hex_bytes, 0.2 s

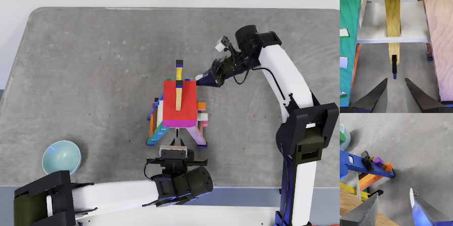R 90 680 417, -82 56 -10, 29 55 78, 32. L 21 737 235, 4 49 87, 100 0 -5, 16. Camera 839, 0 91 41, 100 0 0

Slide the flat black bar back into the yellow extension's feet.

8527A7797896813998A178037FF756800800800CE3
